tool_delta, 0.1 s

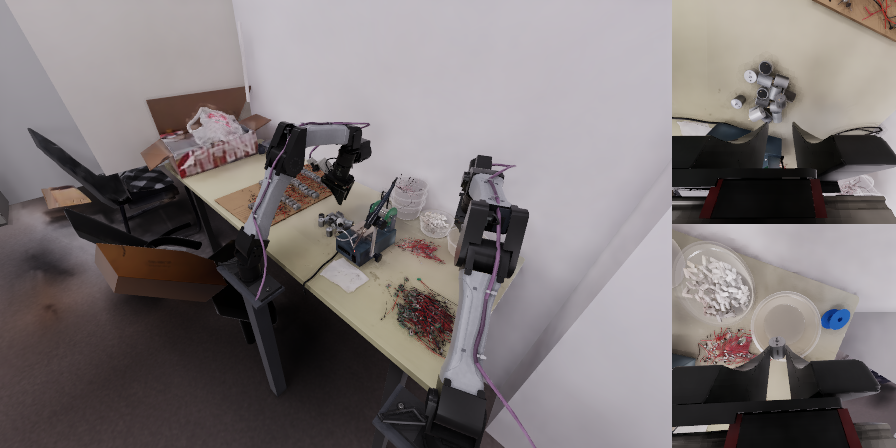R 412 539 713, 30 82 49, 88 -4 -47, 23. L 18 540 902, -28 95 14, 44 -1 90, 38. Camera 647, 0 59 81, 100 0 0

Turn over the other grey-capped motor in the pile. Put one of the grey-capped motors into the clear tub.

R505496520506500497477 L494499514503503501499
